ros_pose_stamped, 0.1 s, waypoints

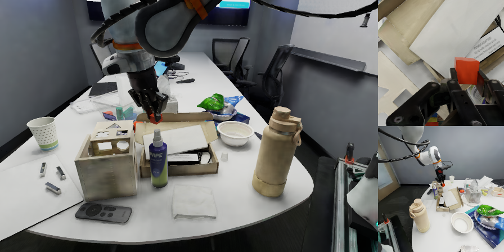R 608 150 193, 3 -28 -96, -100 -5 -2, 29. Camera 189 562 449, 51 -74 -45, -82 -58 2
pose: {position: {x: 0.6079, y: 0.1503, z: 0.1929}, orientation: {x: 0.716, y: -0.683, z: 0.109, w: 0.092}}
gripper: {position: 0.0288}

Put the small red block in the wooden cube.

pose: {position: {x: 0.6420, y: 0.2304, z: 0.1977}, orientation: {x: 0.718, y: -0.681, z: 0.101, w: 0.103}}
gripper: {position: 0.0000}
